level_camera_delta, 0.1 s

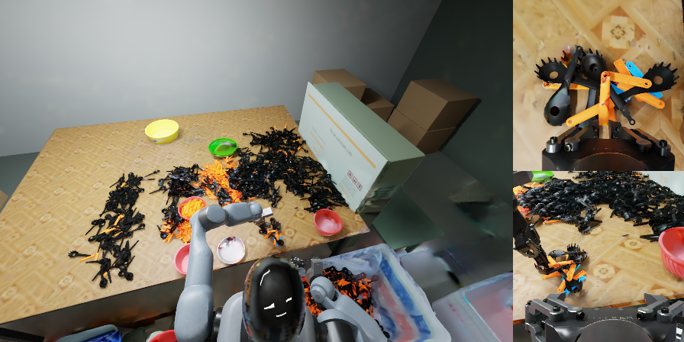R 280 1138 500, -8 60 79, 100 2 8, 103. L 105 1273 689, 29 95 8, 28 0 -96, 13. Camera 1310, 2 71 70, 100 -3 0

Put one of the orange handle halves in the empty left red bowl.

L500487500500500500487
